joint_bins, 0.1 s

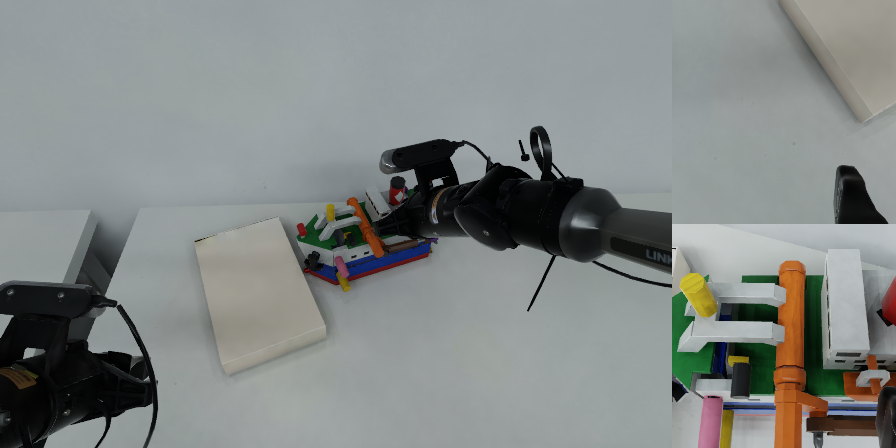R joints 32 110 -76 -22 19 29, 457 -57 149, 64 24 -73, 33 -94 -2, 0. L joints -1 52 -30 -10 35 12, 227 264 175, 60 -9 -79, -14 -99 0, 26. Camera 37 36 585, 68 1 -73, -1 -100 -3

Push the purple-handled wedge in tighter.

129 131 125 126 129 131 0 128 128 128 128 128 128 70
